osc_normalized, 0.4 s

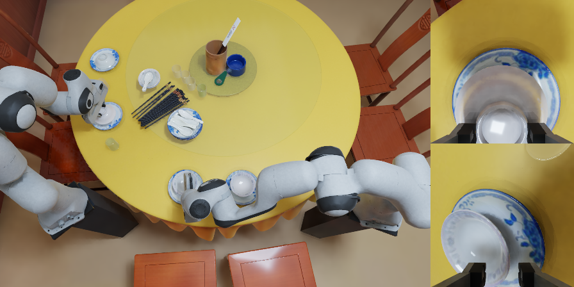R 31 134 77, 36 27 -89, -92 -6 -39, 29. L 442 578 91, 0 -2 -100, 98 -20 0, 43. Camera -225 -5 1264, 39 2 -92, 1 -100 -1

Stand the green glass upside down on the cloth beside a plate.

[0.002, 0.012, -0.008, 0.001, 0.005, 0.004, 0.20, 0.000, 0.000, -0.002, 0.000, 0.000, 0.000, 0.23]
